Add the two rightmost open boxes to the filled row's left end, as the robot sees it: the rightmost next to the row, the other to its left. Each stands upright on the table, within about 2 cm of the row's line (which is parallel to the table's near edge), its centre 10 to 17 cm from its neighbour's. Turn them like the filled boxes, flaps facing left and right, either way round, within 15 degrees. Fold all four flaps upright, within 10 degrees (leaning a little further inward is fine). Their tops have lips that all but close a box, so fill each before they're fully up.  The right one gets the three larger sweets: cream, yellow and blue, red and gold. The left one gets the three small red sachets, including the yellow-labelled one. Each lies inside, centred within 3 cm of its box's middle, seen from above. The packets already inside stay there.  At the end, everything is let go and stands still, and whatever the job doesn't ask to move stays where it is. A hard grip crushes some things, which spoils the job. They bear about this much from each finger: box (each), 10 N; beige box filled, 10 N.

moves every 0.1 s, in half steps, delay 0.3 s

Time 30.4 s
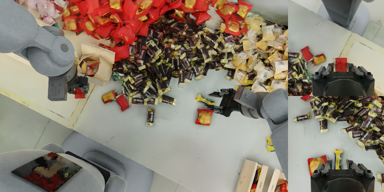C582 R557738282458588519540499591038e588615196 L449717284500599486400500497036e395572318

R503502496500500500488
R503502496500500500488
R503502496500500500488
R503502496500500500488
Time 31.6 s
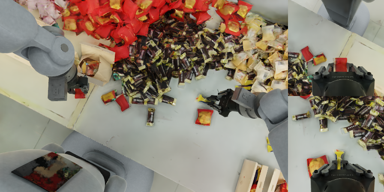C582 R557738281458589519540500591013e588614196 L449717284500599486400500497036e395572318

R456402528e502484472
R450410530e501492479
R457426527
R477462513
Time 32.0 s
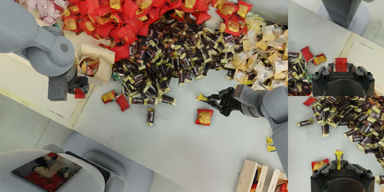C582 R552724283458589518541500591013e588611193 L449717284500599486400500497036e395572318

R491482509
R498496501
R498496501
R499496503
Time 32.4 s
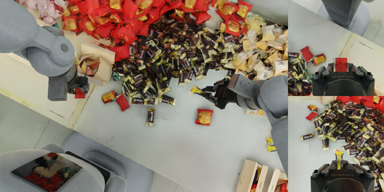C582 R548717285458589519540500592013e588610191 L449717284500599486400500497036e395572318

R499496503
R499496503
R499496503
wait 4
R507520497
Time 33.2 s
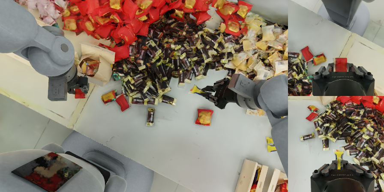C582 R548717286458589519540500591013e588611192 L449717284500599486400500497036e395572318

R514540491
R521556488
R522558485
R523558487
R520558486
R515552489
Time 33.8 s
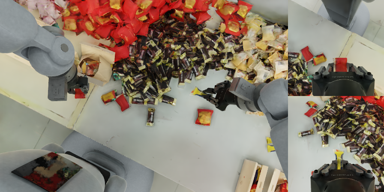C582 R551724284457588520540499592013e588613193 L449717284500599486400500497036e395572318

R509546491e497528508
R505540496e497528508
R501536497
R500522500500500500521
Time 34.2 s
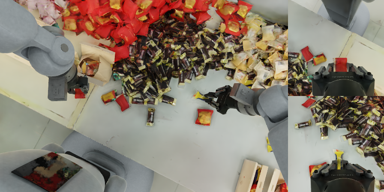C582 R554734282458589519540499591013e588616194 L449717284500599486400500497036e395572318

R502510499500500500521
R501504502500500500516
R500504500500500500505
hold
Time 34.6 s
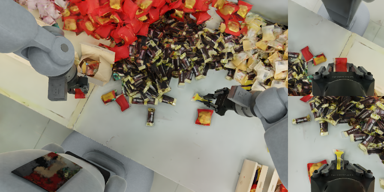C582 R554738282458589519541500591031e588619195 L449717284500599486400500497036e395572318

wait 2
R501506497
R500508496
R500508496499500498494
R501504497499500498494
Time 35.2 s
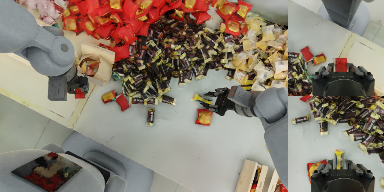C582 R554739282457588519541500591033e588619195 L449717284500599486400500497036e395572318

R499502498498500501488
R498502496498500501488
R501502497500500500488
R501502497500500500489
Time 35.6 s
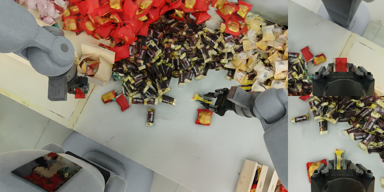C582 R554739282458589519541500591024e588620195 L449717284500599486400500497036e395572318

R499502498500500500490
R499502498500500500490
R499500498500500500494
R501500497500500500494
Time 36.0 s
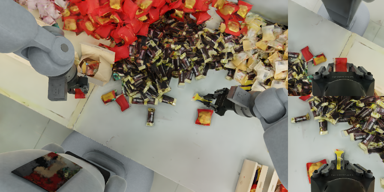C582 R554739282458589519541500591018e587620196 L449717284500599486400500497036e395572318

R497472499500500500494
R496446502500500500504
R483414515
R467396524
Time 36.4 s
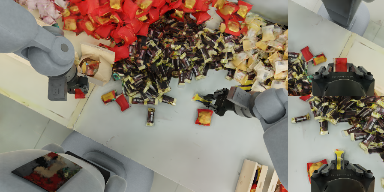C582 R554738281458589518541501591018e588618194 L449717284500599486400500497036e395572318

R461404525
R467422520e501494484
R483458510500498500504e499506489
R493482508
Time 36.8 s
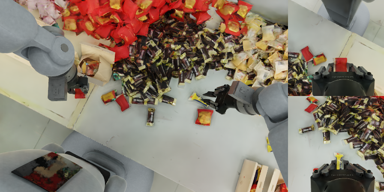C582 R549720284458589518541500591013e588614190 L449717284500599486400500497036e395572318

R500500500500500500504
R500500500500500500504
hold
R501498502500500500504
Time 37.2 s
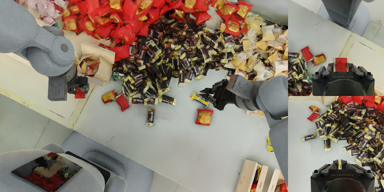C582 R547717284458589518540501592007e588614189 L449717284500599486400500497036e395572318

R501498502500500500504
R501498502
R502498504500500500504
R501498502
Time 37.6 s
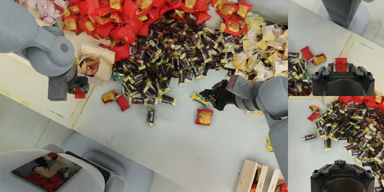C582 R547717284458589518540501592000e588614189 L449717284500599486400500497036e395572318

hold
hold
hold
R507520497497502493538
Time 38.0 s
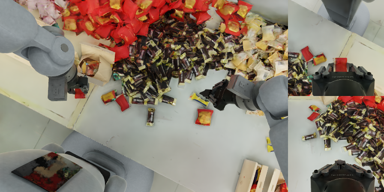C582 R548717284459589518541501591004e588614190 L449717284500599486400500497036e395572318

R518542491495506485538
R518556487492506484530
R517558481490506483511
R518554487491506482500
R515548489493504486500
R506534490494502492500
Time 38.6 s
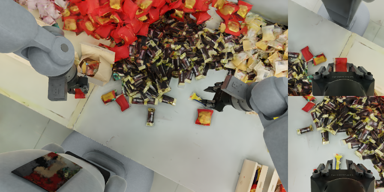C582 R552727283471595515545500589038e588616192 L449717284500599486400500497036e395572318

R502526495
R501524497e499516503
R498526496e499518503
R496522500
